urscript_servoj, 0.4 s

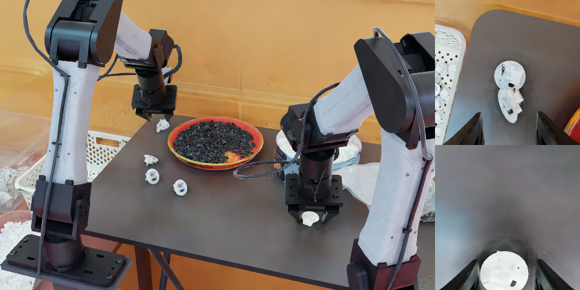R joints 34 88 40 -28 9 22, 245 -127 17, 28 0 -96, 18 -98 5, 45. L joints 1 118 81 -25 -6 -11, 488 288 49, 47 12 -88, 24 -97 0, 43. Camera -563 -185 648, 82 25 -51, 29 -96 0
servoj([0.5922, 1.5379, 0.7046, -0.4956, 0.1485, 0.3831]) # right
rq_move(139) # right
servoj([0.0232, 2.0565, 1.4074, -0.4297, -0.1075, -0.1953]) # left
rq_move(144) # left

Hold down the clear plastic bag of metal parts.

servoj([0.5934, 1.5160, 0.7043, -0.5007, 0.1469, 0.3830]) # right
rq_move(137) # right
servoj([0.0347, 2.1661, 1.4395, -0.3852, -0.0652, -0.1223]) # left
